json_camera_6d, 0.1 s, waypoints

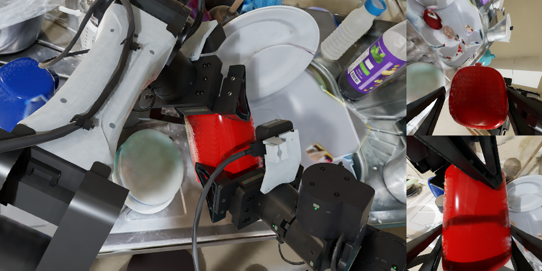R 36 34 649, -57 -52 63, 82 -30 49, 91. L 10 -29 637, 48 42 77, 85 -2 -53, 98. Camera 695, 40 -46 -79
{"right": {"position": [0.036, 0.034, 0.649], "rotation": [0.063, -0.796, -0.601, 0.819, -0.303, 0.487], "gripper": 0.091}, "left": {"position": [0.010, -0.029, 0.637], "rotation": [0.210, -0.907, 0.365, 0.849, -0.015, -0.528], "gripper": 0.098}}

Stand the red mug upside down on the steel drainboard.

{"right": {"position": [0.035, 0.032, 0.647], "rotation": [0.070, -0.790, -0.609, 0.816, -0.306, 0.491], "gripper": 0.051}, "left": {"position": [0.015, -0.025, 0.632], "rotation": [0.214, -0.916, 0.339, 0.846, 0.001, -0.533], "gripper": 0.098}}
